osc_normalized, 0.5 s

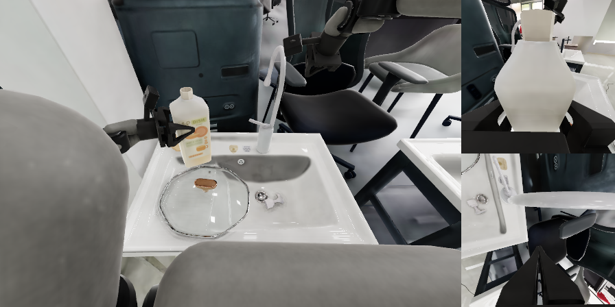R 612 -165 285, 45 8 -89, 89 2 45, 1. L 483 190 189, 44 -88 -15, -89 -45 0, 61. Base. Camera 65 58 500, 69 2 -72, 2 -100 0

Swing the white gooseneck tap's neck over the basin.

[0.230, 0.159, 0.118, -0.016, -0.048, -0.039, 1.00, 0.000, 0.000, 0.000, 0.000, 0.000, 0.000, 0.55, 0.000, 0.000, 0.000]
